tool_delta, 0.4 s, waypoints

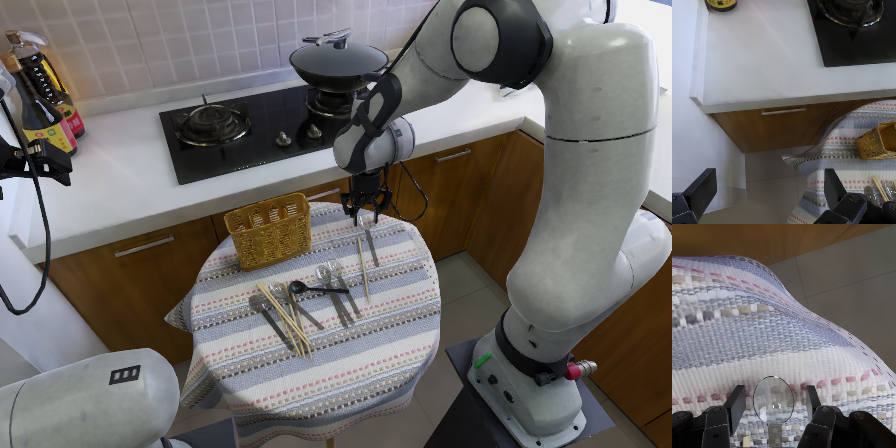R 83 775 740, 3 99 -15, 99 0 17, 55. L -452 379 431, -13 86 49, 95 -4 31, 87. Camera 791, 0 73 68, 100 0 0

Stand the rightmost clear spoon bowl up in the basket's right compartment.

R500498502500500500501
